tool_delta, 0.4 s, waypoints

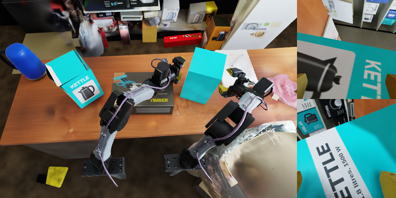R 382 770 509, -43 32 85, -16 89 -42, 89. L 170 776 586, 74 21 64, 9 -97 22, 88. Camera 966, -1 89 46, 100 1 0

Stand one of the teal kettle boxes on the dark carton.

R498499501500499500499 L500505501498500501501
